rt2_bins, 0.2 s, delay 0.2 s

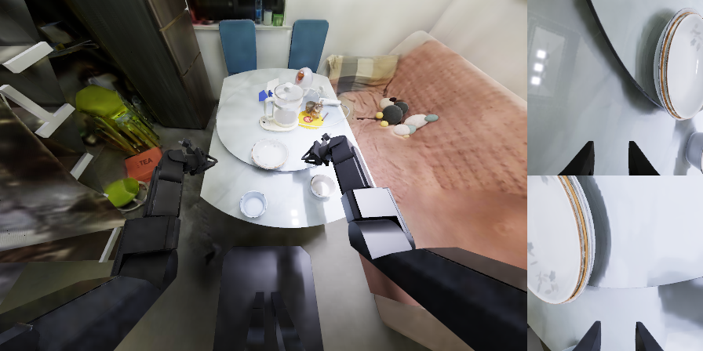R 613 -166 92, 24 56 -79, -25 -75 -61, 20. L 580 234 117, 47 -56 -68, 19 -69 70, 20. Base. Camera 218 25 636, 50 0 -87, -1 -100 0

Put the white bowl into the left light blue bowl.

0 114 111 129 117 126 130 204 128 128 128 128 128 128 203 128 128 128
